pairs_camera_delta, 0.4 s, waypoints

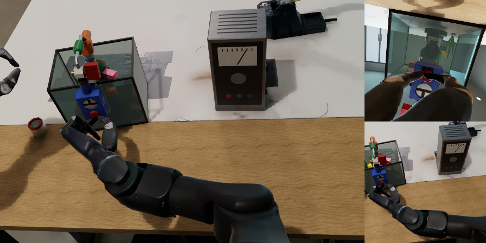R -188 -9 842, 6 -63 77, -95 21 24, 0, tips -19 84 178, -21 115 185, -26 87 129, -44 91 126, -64 96 121. L -318 -106 738, 89 -15 44, -8 -98 -17, 2, tips 11 105 156, 9 142 159, 19 114 109, 37 109 105, 54 114 103. Camera 710, -14 -63 -76

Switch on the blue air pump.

R: position x=+23 y=+15 z=-28 rotation rx=-1.2 ry=+0.0 rz=+0.7 grip=+2 thumb thumb_x=+0 thumb_y=+0 thumb_z=+0 index index_x=+0 index_y=+3 index_z=+1 | L: position x=-1 y=+0 z=+1 rotation rx=+0.0 ry=-0.1 rz=-0.1 grip=+34 thumb thumb_x=+0 thumb_y=-7 thumb_z=+2 index index_x=+0 index_y=+12 index_z=+4 ring ring_x=+0 ring_y=+0 ring_z=+0
